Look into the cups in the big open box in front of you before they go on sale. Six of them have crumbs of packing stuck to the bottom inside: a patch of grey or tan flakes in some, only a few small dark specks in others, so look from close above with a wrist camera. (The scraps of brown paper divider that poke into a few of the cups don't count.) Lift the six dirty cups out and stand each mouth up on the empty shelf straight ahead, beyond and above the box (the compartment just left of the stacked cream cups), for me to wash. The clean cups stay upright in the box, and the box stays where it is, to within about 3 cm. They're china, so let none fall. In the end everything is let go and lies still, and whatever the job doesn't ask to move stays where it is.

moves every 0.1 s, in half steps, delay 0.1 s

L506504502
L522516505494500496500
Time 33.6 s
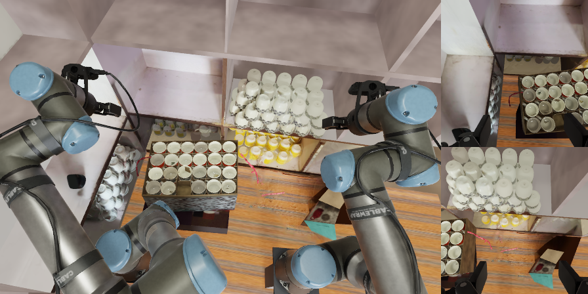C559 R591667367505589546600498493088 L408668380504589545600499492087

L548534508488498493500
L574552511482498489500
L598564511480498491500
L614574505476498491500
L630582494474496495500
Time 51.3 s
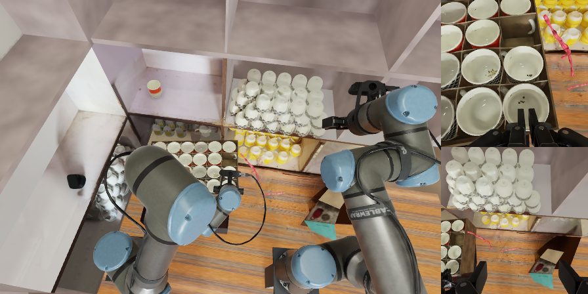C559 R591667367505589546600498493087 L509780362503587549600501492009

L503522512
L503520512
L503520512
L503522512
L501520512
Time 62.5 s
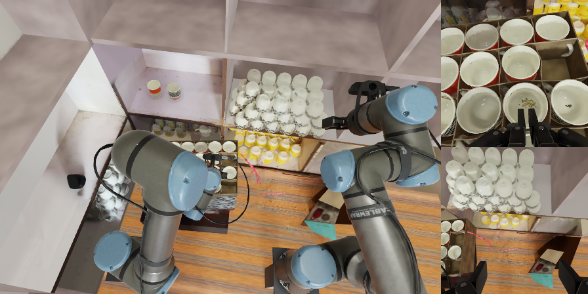C559 R591667367505589546600498493087 L492779380503587549600501492008

L502520510
L503522512
L501518512
L501518512
L501522512
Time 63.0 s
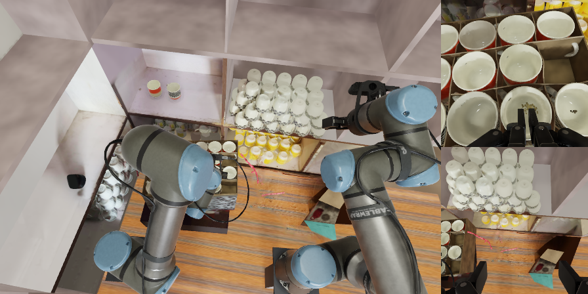C559 R591667367505589546600498493087 L493784382503587549600501492008

L502520510
L500520510
L501522512
L501520512
L502510506500502500540
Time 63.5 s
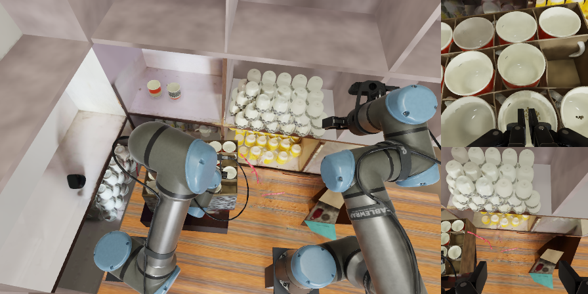C559 R591667367505589546600498493087 L493789385503587549600501492008

L500500500500502500540
L500500500500502500540
L500500500500500500539
L500500500500500500529
L500500500500500500529
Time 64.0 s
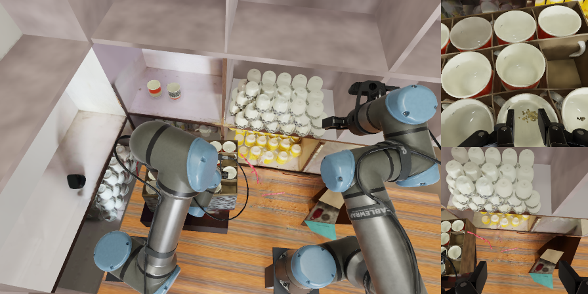C559 R591667367505589546600498493087 L493790386504587549600501491032

L500500500500500500529
L500500500500500500529
L500500500500500500529
L500500500500500500529
L500500500500500500529
L500452502500500500529
L502402506500500500529
L504364508500500500529
L504366508500500500529
L481376527508500498529
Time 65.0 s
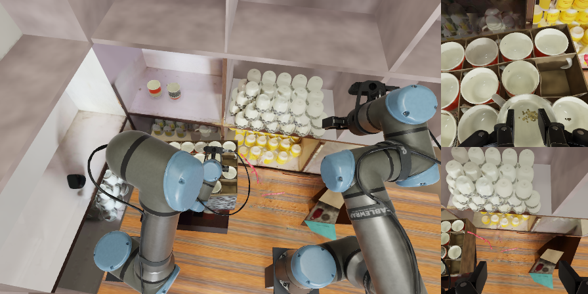C559 R591667367505589546600498493087 L493773386503587549600501491032

L458384546516500495529
L439394559512500497529
L439392557504500498529
L462432536500500500529
L485470515502500500529
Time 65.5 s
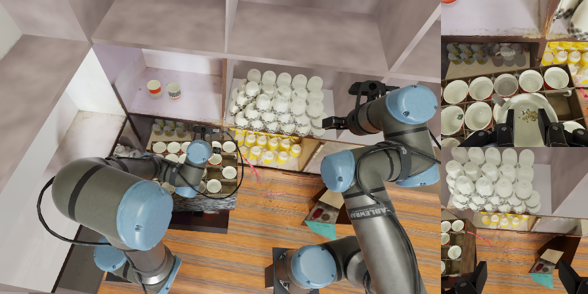C559 R591667367505589546600498493087 L483748396505584554600500491032

L502502500500500500529
L500500500500500500529
L500500500500500500529
L500498502500500500529
L500500500500500500529
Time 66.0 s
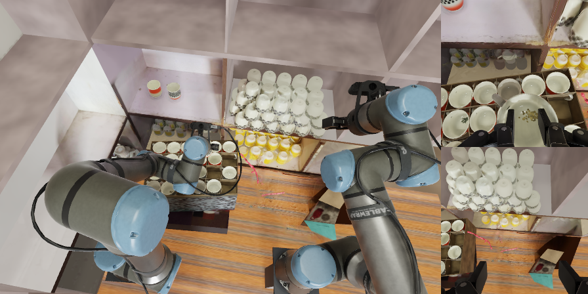C559 R591667367505589546600498493087 L483746398505584554600500491032

L500500500500500500529
L500498502500500500529
L500502498500500500529
L500502500500500500529
L501498514500500500529
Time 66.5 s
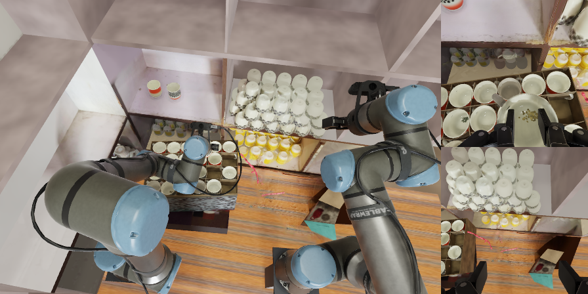C559 R591667367505589546600498493087 L483746397505584554600500491032

L502498546498500500529
L504496596500500500529
L501496644500500500529
L496500682500500500529
L484504706498500500529
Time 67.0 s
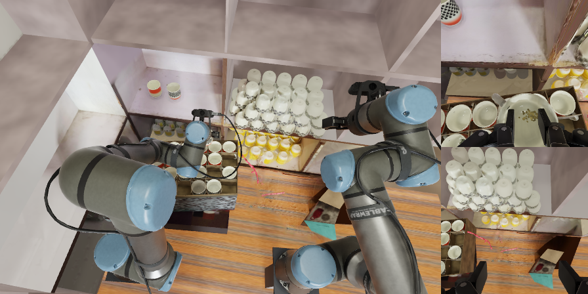C559 R591667367505589546600498493087 L483745417505584554600500491032

L470512717500500500529
L456518716500500500529
L444526706500500500529
L439528683500500500529
L441530651500500500529
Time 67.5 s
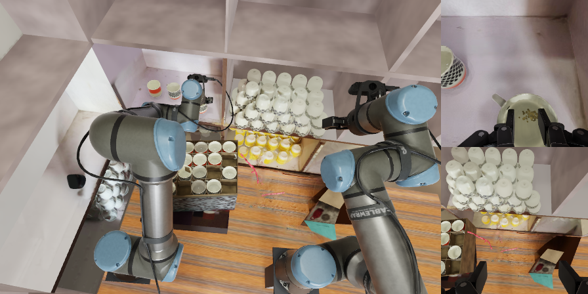C559 R591667367505589546600498493087 L475748465505584554600500491032

L451526614500500500529
L467518571500500500529
L485510531500500500529
L496504508500500500529
L500502500500500500529
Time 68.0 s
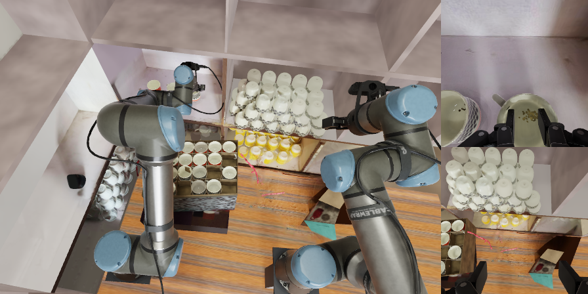C559 R591667367505589546600498493087 L466752484505584554600500491032

L500502500500500500529
L500502500500500500529
L500504500500500500529
L500506500500500500529
L500506500500500500529
L500506500500500500529
L500506500500500500529
L500508500500500500529
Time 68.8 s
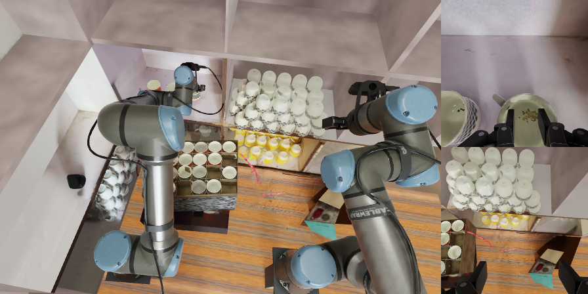C559 R591667367505589546600498493087 L466753485505584554600500491032

L500508498498500500529
L500508498498500500529
L500506498500500500529
L500506500500500500529
L500500500500500500529
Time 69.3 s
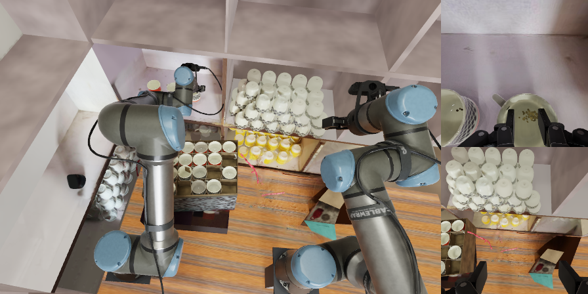C559 R591667367505589546600498493087 L466754485505584554600500491032

L500500500500500500529
L500500500500500500529
L500500500500500500529
L500500500500500500496
hold
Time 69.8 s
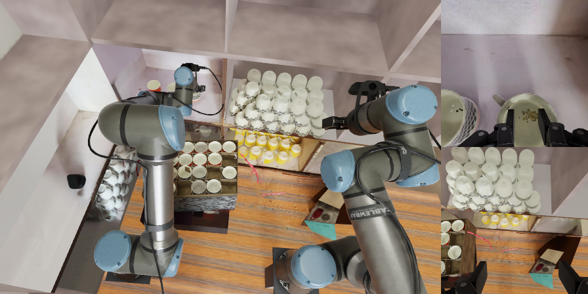C559 R591667367505589546600498493087 L466754485505584555600500491032

hold
L500498500
L500496498500500500479
L500496496500500500480
L497464476500500500481
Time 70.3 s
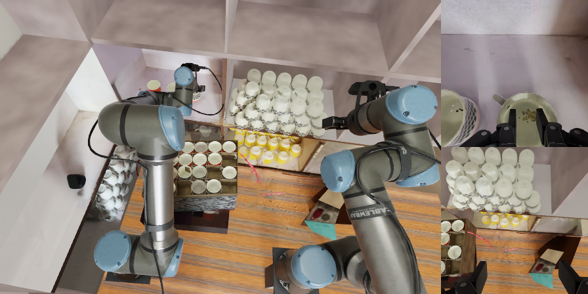C559 R591667367505589546600498493087 L466754485505584555600500491020

L496434456
L491404430500498500500
L488400419500494500500
L484396411
L486398411
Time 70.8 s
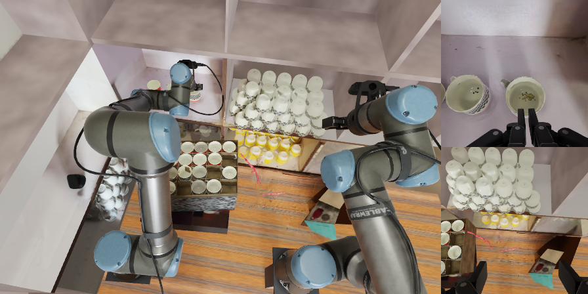C559 R591667367505589546600498493087 L465740474504584554600500492008

L486398411
L486398411
L491434444
L495472476
hold
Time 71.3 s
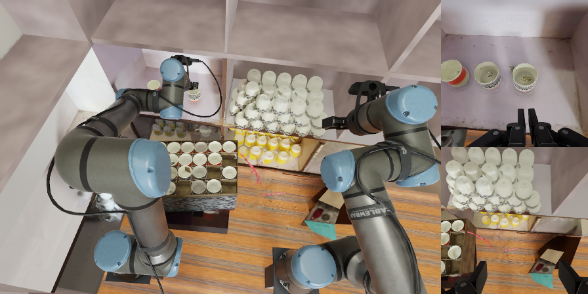C559 R591667367505589546600498493087 L462718455504584555600500493008

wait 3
L519518489
L568566459498502500500
L632630410494502500500
L677682352490502500500
L621626389494500500500
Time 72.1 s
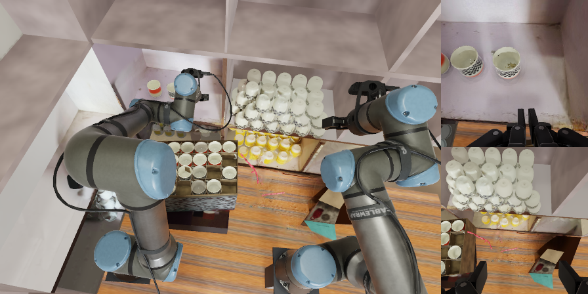C559 R591667367505589546600498493087 L477733444504585553600500492008

L619634355494500500500
L619646313496500502500
L604630331
L572606333
L552596326500502502500
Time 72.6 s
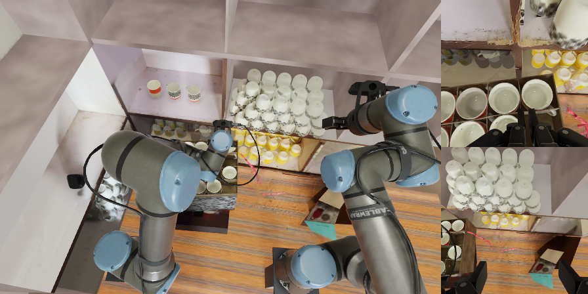C559 R591667367505589546600498493087 L503764409504587549600500492008

L554610290
L522562369
L507526440
L501506486
hold
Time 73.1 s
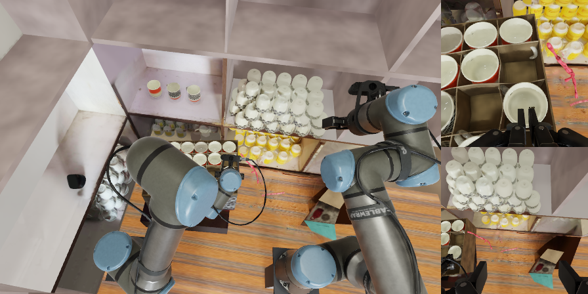C559 R591667367505589546600498493087 L511779379504587549600501491008

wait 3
L502510506
L501520512
L501518512
L503518512
L503520512
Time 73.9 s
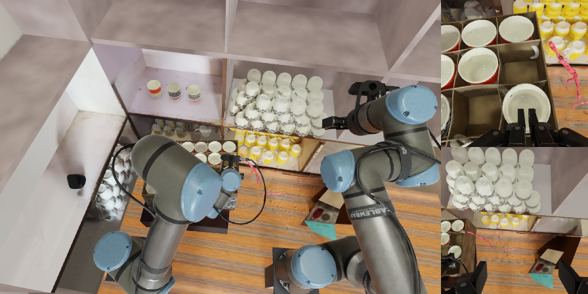C559 R591667367505589546600498493087 L511782380503587549600501491008

L503518512
L501520512
L503522514
L501520512
L501518512
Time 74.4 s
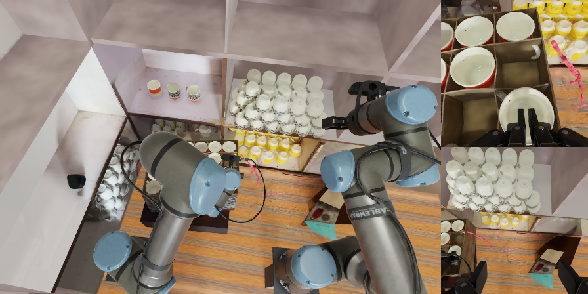C559 R591667367505589546600498493087 L511787383503587549600501491008

L501520512
L501518512
L502508506500500500540
L502500502500500500540
L500500500500500500540
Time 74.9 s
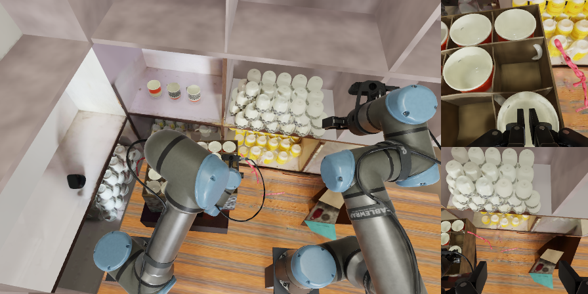C559 R591667367505589546600498493087 L511790385503587549600501491010

L500500500500500500539
L500500500500500500529
L500500500500500500529
L500500500500500500529
L500500500500500500529
L500500500500500500529
L500500500500500500529
L500500500500500500529
L502450502500500500529
L502402506500500500529
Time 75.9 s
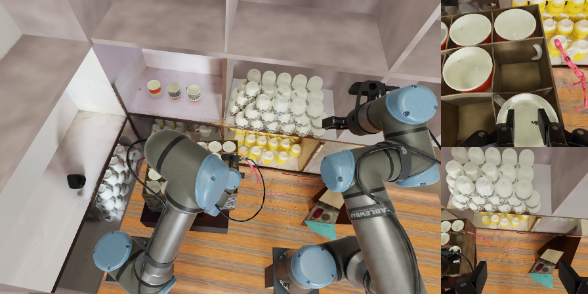C559 R591667367505589546600498493087 L511789385503587549600501491032

L504362508500500500529
L502366508500500500529
L475374519508500498529
L449384530514500495529
L426392535512500497529
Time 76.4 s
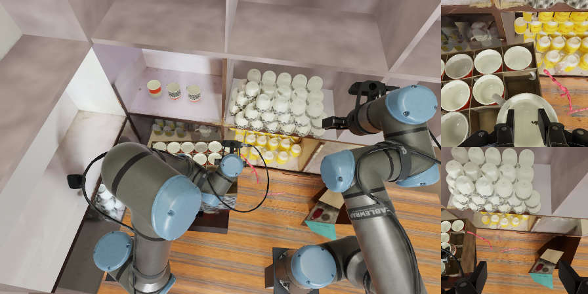C559 R591667367505589546600498493087 L509762387504586551600501491032

L426392535504500498529
L453430522500500500529
L480470509500500500529
L502500498500502500529
L500500498500500500529
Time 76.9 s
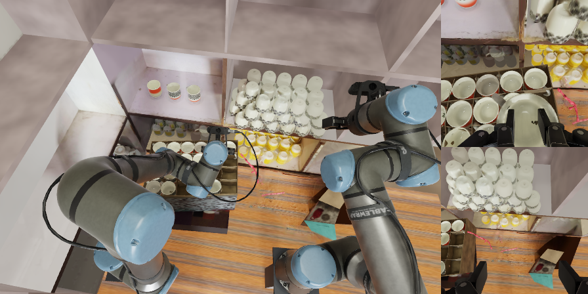C559 R591667367505589546600498493087 L498746393505584554600500491032

L500500498500500500529
L498500500500500500529
L500500500500500500529
L500500500500500500529
L500500500500500500529
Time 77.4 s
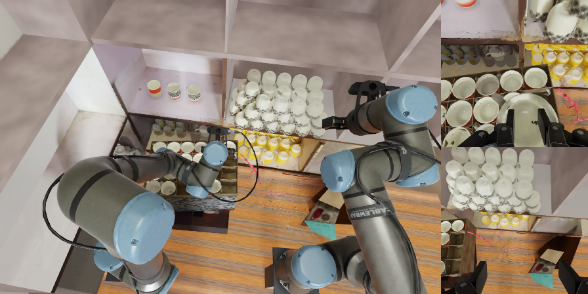C559 R591667367505589546600498493087 L498746392505584554600500491032

L500500500500500500529
L495500514500500500529
L480502553500500500529
L455506608498500500529
L421510661496500500529
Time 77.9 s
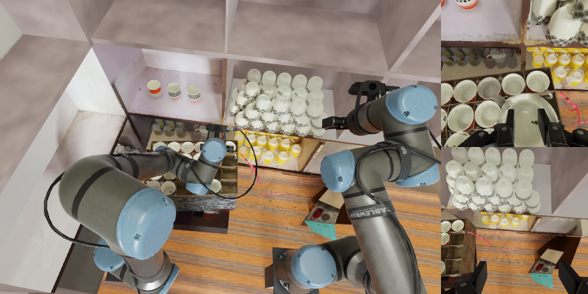C559 R591667367505589546600498493087 L496746398505584554600500491032

L383514693496500500529
L344516711496500500529
L310520711498500500529
L285520698500500500529
L274520672502500500529
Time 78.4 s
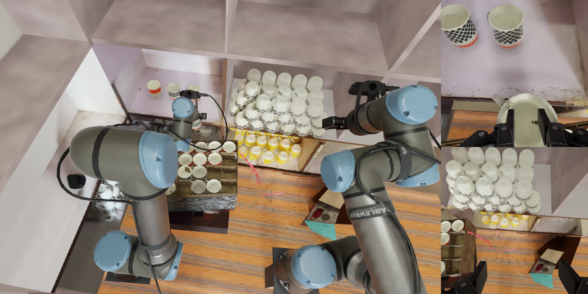C559 R591667367505589546600498493087 L464749442505585552600500491032

L287518636504500500529
L325516596504500500529
L385512555502500500529
L449504524502500500529
L488502505500502500529
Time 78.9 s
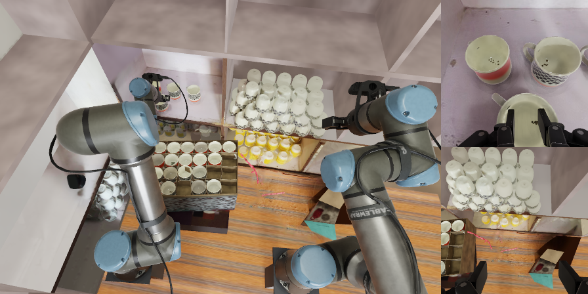C559 R591667367505589546600498493087 L426752467505584554600500491032

L500502500500502500529
L500504498498500500529
L500502500500500500529
L500502500500500500529
L500500502500500500529
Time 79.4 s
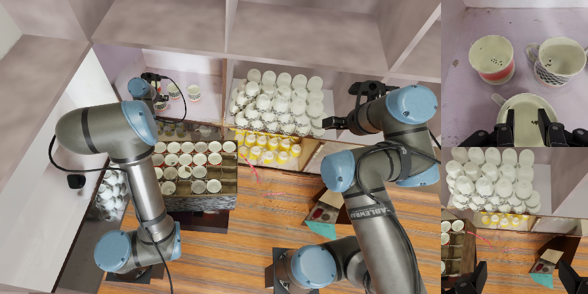C559 R591667367505589546600498493087 L424752468505584554600500491032

L500502500500500500529
L498504500500500500529
L500504500500500500529
L500508498500500500529
L500506498500500500529
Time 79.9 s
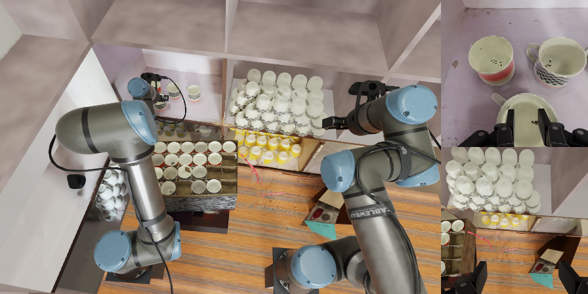C559 R591667367505589546600498493087 L424752468505584554600500491032

L500506500500500500529
L500506500500500500529
L500508500500500500529
L500506500500500500529
L500508498498500500529
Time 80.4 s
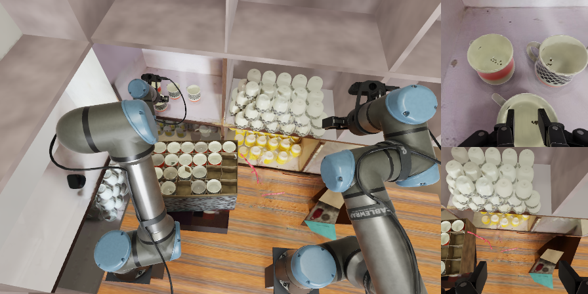C559 R591667367505589546600498493087 L424754468505584555600500491032

L500508498498500500529
L500500500500500500529
L500500500500500500529
L500498500500500500529
L500498500500500500529
L500498500500500500496
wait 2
L500496500
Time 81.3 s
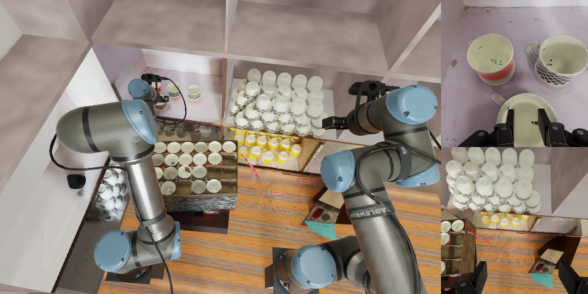C559 R591667367505589546600498493087 L424754468505584555600500491032

L500494498500500500479
L500494496500500500480
L497464476500500500481
L496438456
L497408430500498500500
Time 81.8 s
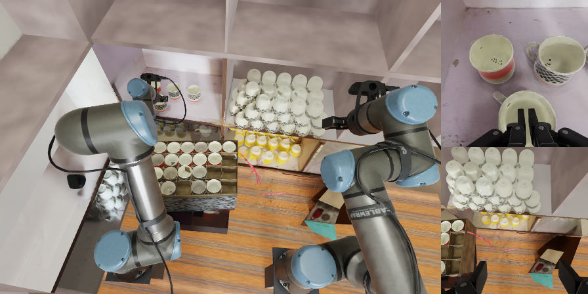C559 R591667367505589546600498493087 L424750466505584554600500491008

L500406418500496500500
L501438442
L499474476
hold
hold
